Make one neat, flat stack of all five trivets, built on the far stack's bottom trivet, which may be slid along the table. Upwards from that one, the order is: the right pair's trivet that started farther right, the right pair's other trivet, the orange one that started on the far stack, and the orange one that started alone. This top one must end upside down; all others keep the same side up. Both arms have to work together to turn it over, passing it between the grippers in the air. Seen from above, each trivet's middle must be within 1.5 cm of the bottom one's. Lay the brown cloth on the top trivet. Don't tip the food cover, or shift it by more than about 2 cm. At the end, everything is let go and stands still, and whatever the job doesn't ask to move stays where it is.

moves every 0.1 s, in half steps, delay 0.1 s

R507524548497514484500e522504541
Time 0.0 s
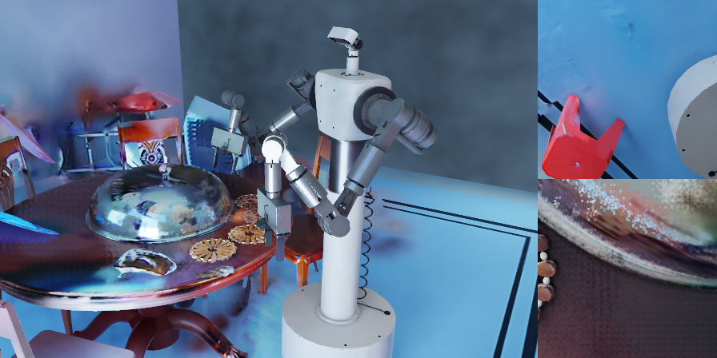C520 R449689791477597490416485551094e488674841 L505683584502600499467502594094e552662589

R528558636489538460500e564504616 L497500503
R533556658486544456500e576498633 L497500503
R521526584493522479500e542496570
R508506516498504494500
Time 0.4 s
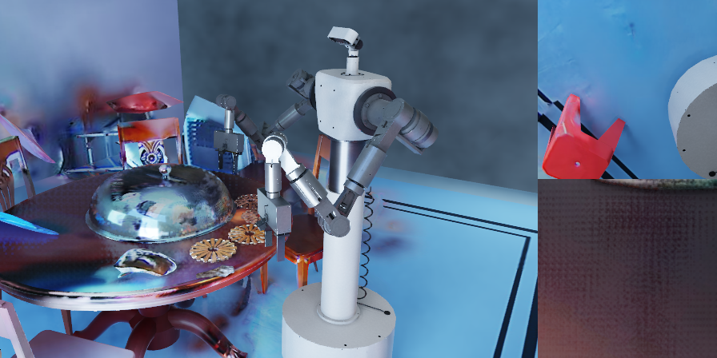C520 R454697816496599487429507571094e497674857 L505683584502600499466502594094e552662589

R503502497
R503502497
R503504497
R503504497
hold
R508506491496500499500e509506501
R522522470484502495500e532516506
R541536446470508487500e556526511
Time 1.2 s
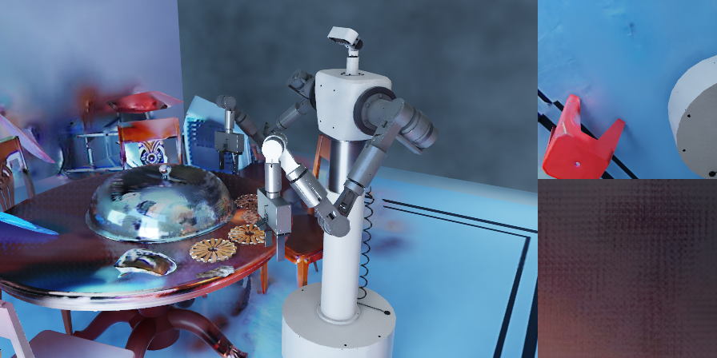C520 R455699812498598481430512570094e502675859 L505683584502600499466502594094e552662589

R558542426458514480500e581532515
R570536413447522473500e603534519
R579522413443532466500e617530522
R572502424441540463500e625522526
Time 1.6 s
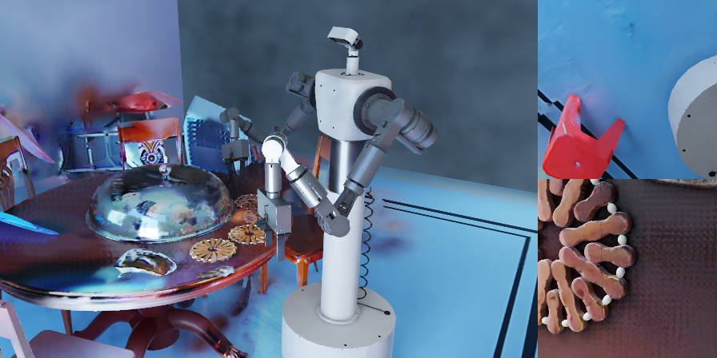C520 R466705797507587451444544570094e517680862 L505683584502600499466502594094e552662589

R556484441443546460500e626514526
R538474462449546460500e619504524
R522472484456544464500e604496520
R508476499467536471500e581494515
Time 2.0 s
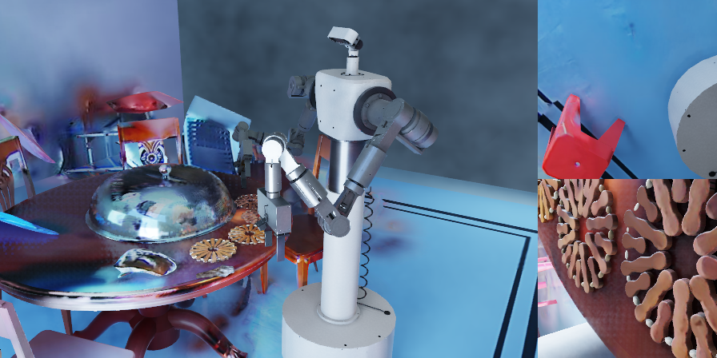C520 R476701786505558419483581557094e540683867 L505683584502600499466502594094e552662589

R503486503482522483500e547494508
R503494501494508494500e520498504
hold
hold
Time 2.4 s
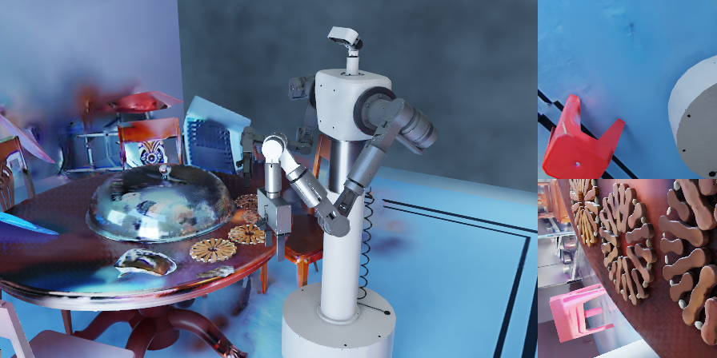C520 R477698786499548412500588548094e550682869 L505683584502600499466502594094e552662589

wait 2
R499508492
R499516484
R498520480
R498520480
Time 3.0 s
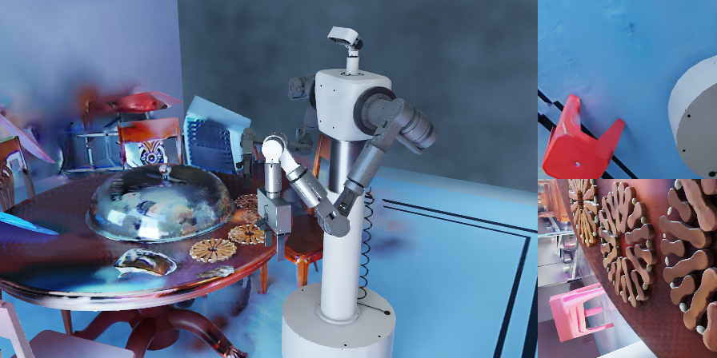C520 R477700784500548412500588548094e550683867 L505683584502600499466502594094e552662589

R498518480
R499518479
R500518481
R498518480
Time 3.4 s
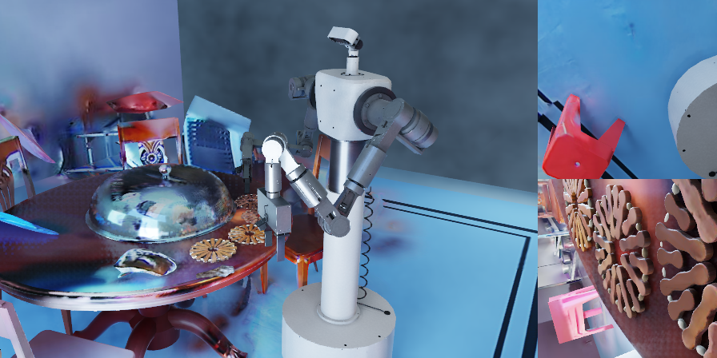C520 R477704780500548412500588548094e550685864 L505683584502600499466502594094e552662589

R498520480
R498520482
R499514492
R501508504
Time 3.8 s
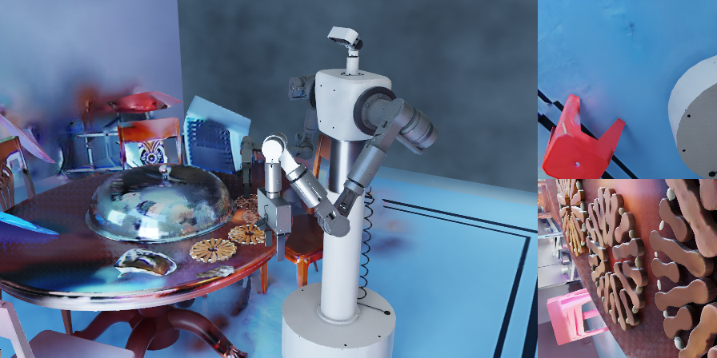C520 R476708776500548412500588548094e550686861 L505683584502600499466502594094e552662589

R501506510
R501506510
R501506510
R499506511
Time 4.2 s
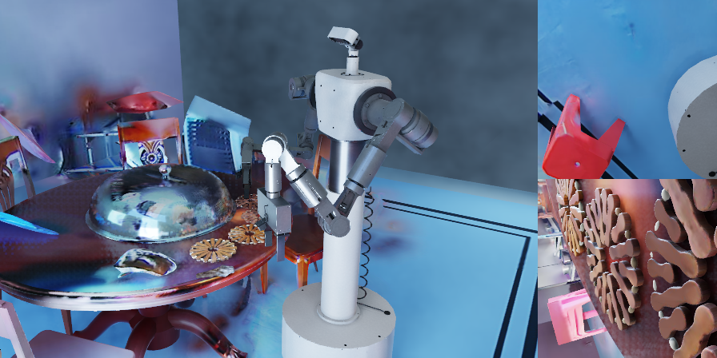C520 R476709777500547412500588547094e551686862 L505683584502600499466502594094e552662589

R501504516
R502504520
R503504522
R501504523
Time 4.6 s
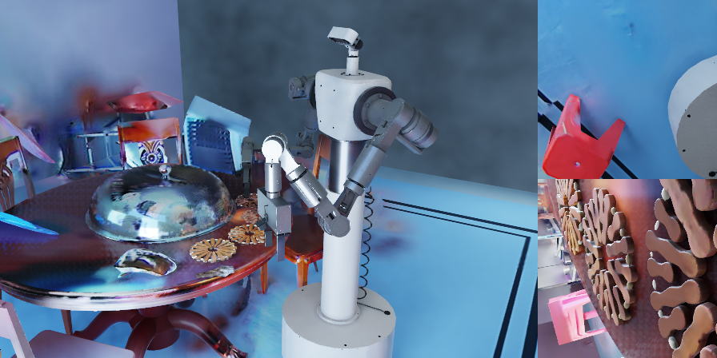C520 R476709781499547412500588547094e552685864 L505683584502600499466502594094e552662589

R501504523
R503504522
R503504522
R503504522
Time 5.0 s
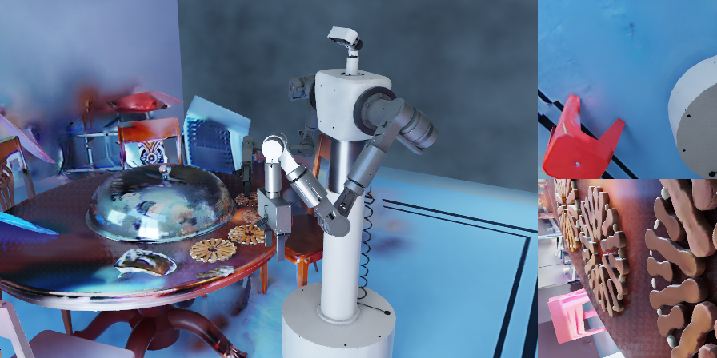C520 R476709785499547412500588547094e552684866 L505683584502600499466502594094e552662589

R504504524
R502504525
R501504523
R503504522
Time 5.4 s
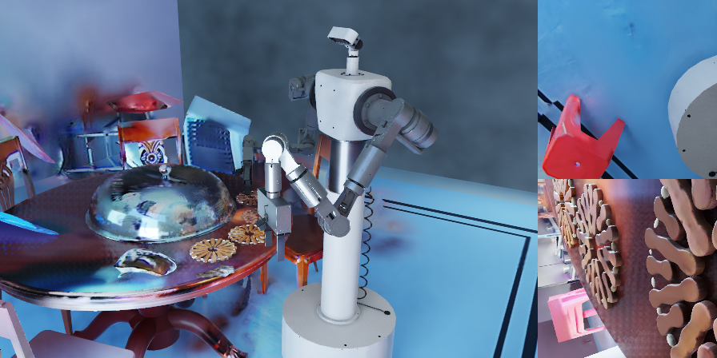C520 R477709790499547412500588547094e553682868 L505683584502600499466502594094e552662589

R503502522
R501504523
R501504523
R503504522
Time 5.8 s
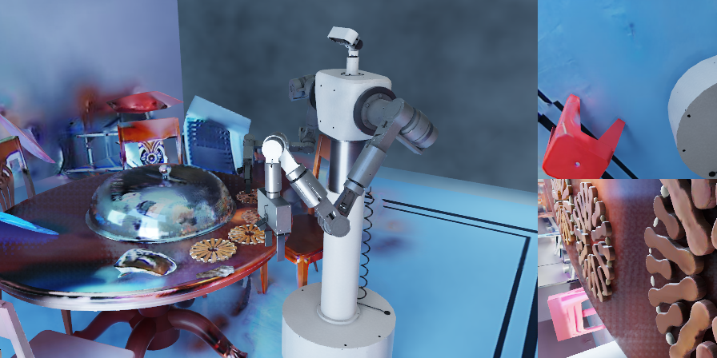C520 R477709794499547412500588547094e554681871 L505683584502600499466502594094e552662589

R503504522
R503504522
R501504523
R501504523
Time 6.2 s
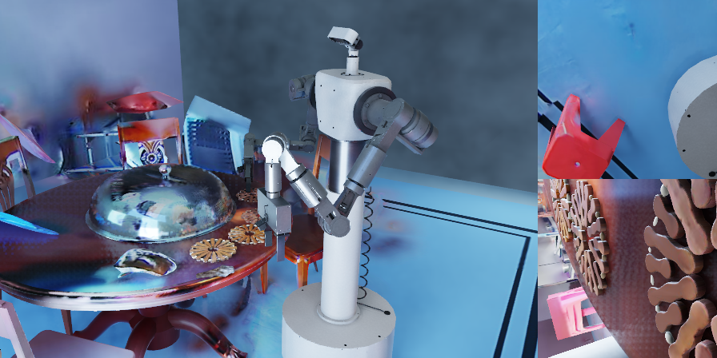C520 R478709798499547412500588547094e555679873 L505683584502600499466502594094e552662589

R504504524
R504504524
R503504522
R501504523
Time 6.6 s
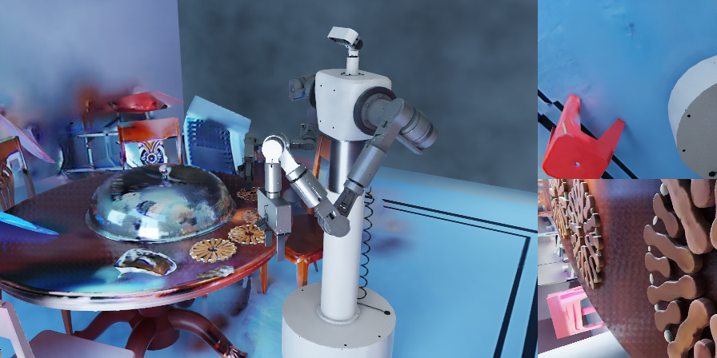C520 R478709802499547412500588547094e555678875 L505683584502600499466502594094e552662589

R503504522
R503504522
R501504523
R501504523
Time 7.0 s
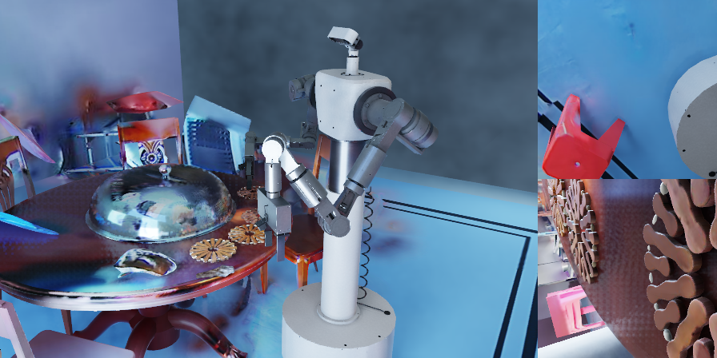C520 R478709807500547412500588547094e556676877 L505683584502600499466502594094e552662589

R503502522
R503504522
R503504522
R503504522
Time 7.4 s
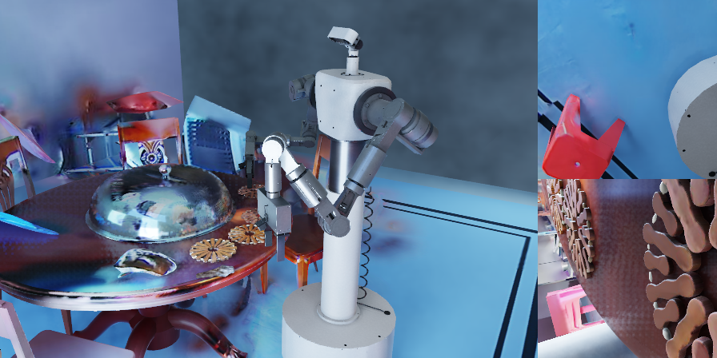C520 R479709811499547412500588547094e556675879 L505683584502600499466502594094e552662589

R502504525
R502504525
R503504522
R502502520
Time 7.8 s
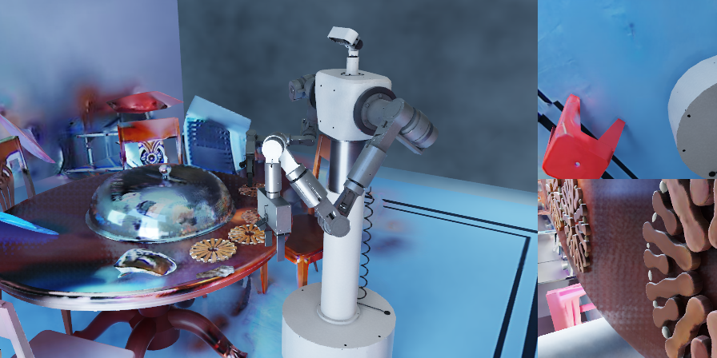C520 R479709816500547412500588547094e556673881 L505683584502600499466502594094e552662589

R501502523
R504504524
R503504522
R503504522
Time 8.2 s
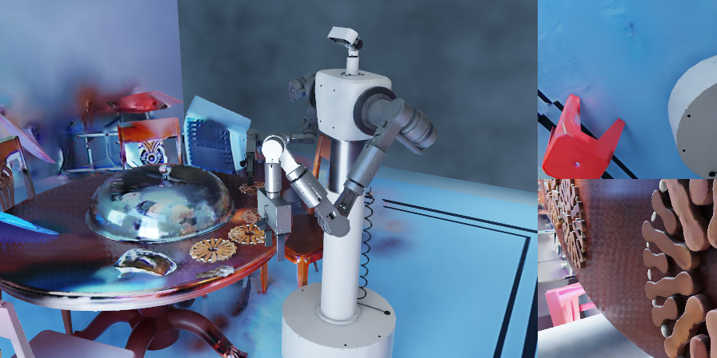C520 R480709820500547412500588547094e556672882 L505683584502600499466502594094e552662589

R501504523
R501504523
R503502522
R503502522
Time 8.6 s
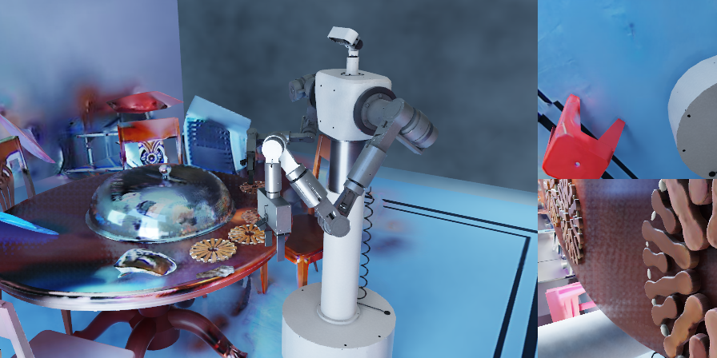C520 R480709825500547412500588547094e556670884 L505683584502600499466502594094e552662589

R503504522
R503504522
R503504522
R502504520
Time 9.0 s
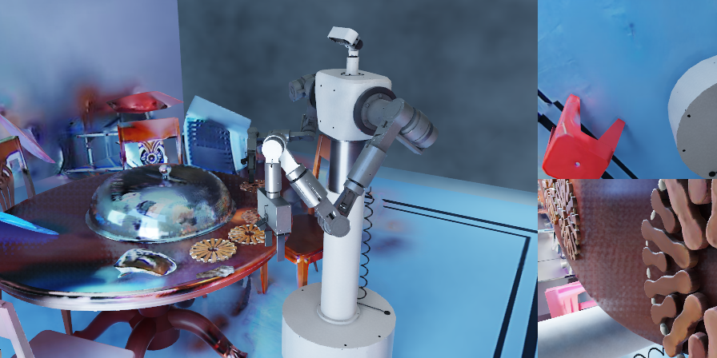C520 R480709829500547412500588547094e556669886 L505683584502600499466502594094e552662589

R501502523
R501502523
R503494514
R502484506
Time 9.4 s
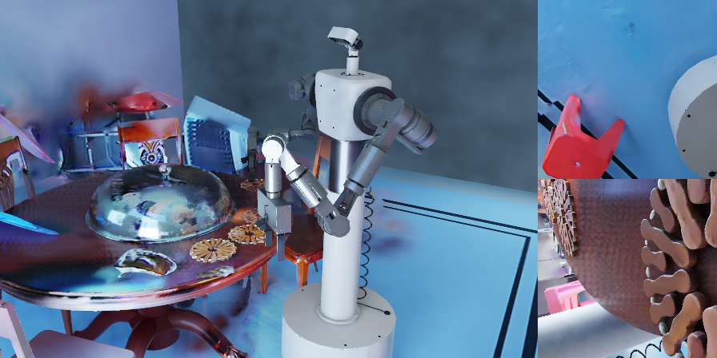C520 R481709833500547412500588547094e556667888 L505683584502600499466502594094e552662589

R501478504
R499476503
R499476503
R501476504
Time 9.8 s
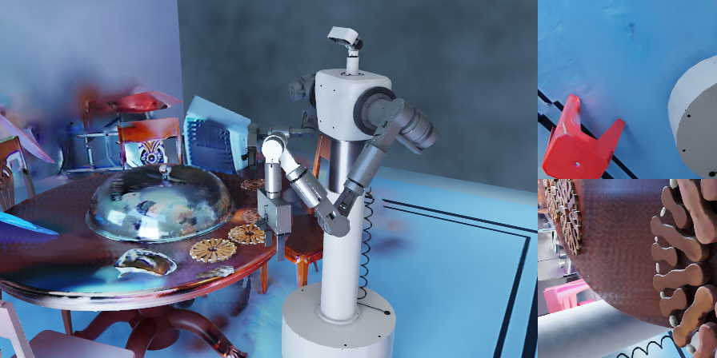C520 R481705834500548412500588548094e556666889 L505683584502600499466502594094e552662589

R501476504
R501476504
R501488502
hold
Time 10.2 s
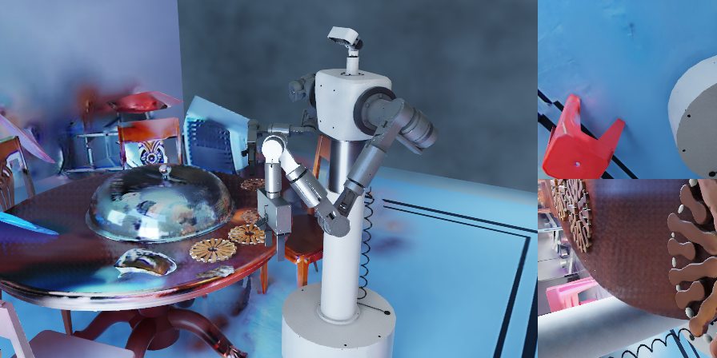C520 R481700835500548412500588548094e556664890 L505683584502600499466502594094e552662589

hold
hold
R498508456499500498500e498520480
R493516359498496494500e489562434
R490508286497494497500e475590399
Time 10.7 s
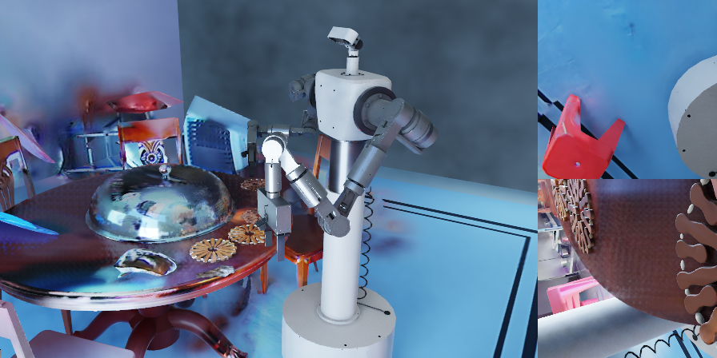C520 R481701827501548412502588548094e556667887 L505683584502600499466502594094e552662589

R491490320e477572411
R496490417e490532457
R499498484
hold
